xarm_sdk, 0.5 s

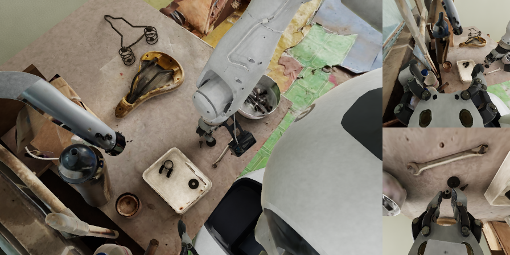R 308 -42 24, 0 0 -100, 7 100 0, 23. L 186 274 258, 97 -12 -20, -13 -99 -5, 120. Camera 123 225 929, 24 -24 -94, -71 -70 0
right.set_servo_cartesian([308.1, -42.4, 23.7, -179.9, 0.1, 175.8])
right.set_gripper_position(161)
left.set_servo_cartesian([186.4, 274.1, 257.6, -166.7, -78.4, -20.6])
left.set_gripper_position(850)

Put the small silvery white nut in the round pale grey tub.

right.set_servo_cartesian([307.8, -43.0, 17.0, -179.9, 0.1, 175.8])
right.set_gripper_position(154)
left.set_servo_cartesian([186.5, 274.3, 257.7, -166.7, -78.4, -20.6])
